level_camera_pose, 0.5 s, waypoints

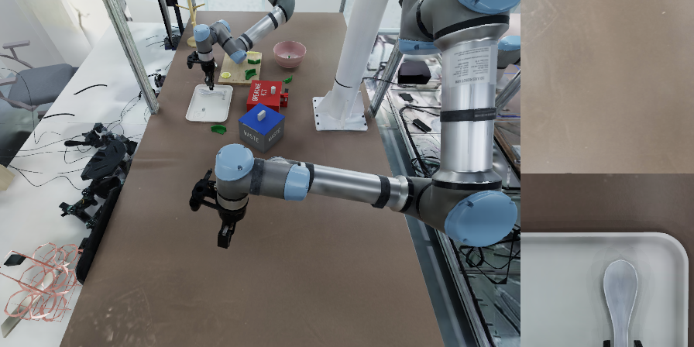R -276 948 1284, 0 100 0, 7 0 100, 24. L -88 730 323, -11 99 -5, 24 7 97, 87. Camera 1005, 0 81 58, 100 0 0
R431737571500600500507500600024 L478682331489599495524507597087

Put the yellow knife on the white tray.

R453719611500600500501500600024
